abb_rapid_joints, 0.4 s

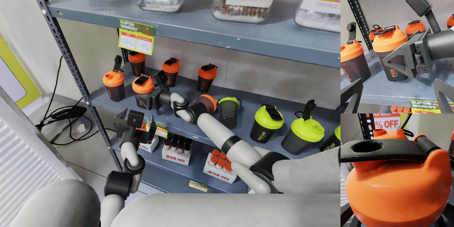R joints -14 0 -31 -77 9 4 -28, 616 161 87, 50 86 -13, 86 -51 -4, 78. L joints 42 21 -2 -142 -11 3 -1, 473 166 102, 99 -11 4, -10 -96 -25, 89. Torso joints 688. Base. Camera 63 62 532, 70 -1 -72, 0 -100 1
T_ROB_R: MoveAbsJ [-14.2,-0.4,-31.2,-77.2,9.3,4.4,-27.9], vmax, fine, tool0;
T_ROB_R: g_MoveTo 78.1;
T_ROB_L: MoveAbsJ [42.3,21.2,-2.1,-142.5,-10.7,3.1,-1.1], vmax, fine, tool0;
T_ROB_L: g_MoveTo 89.2;
Set_torso [688.3];
Set_base [0.0,0.0,0.0];

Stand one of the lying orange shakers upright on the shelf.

T_ROB_R: MoveAbsJ [-13.7,-1.2,-31.2,-74.8,7.5,1.7,-27.7], vmax, fine, tool0;
T_ROB_R: g_MoveTo 63.2;
T_ROB_L: MoveAbsJ [42.3,21.7,-2.1,-142.5,-10.5,3.1,-0.8], vmax, fine, tool0;
T_ROB_L: g_MoveTo 90.0;
Set_base [0.0,0.1,0.0];
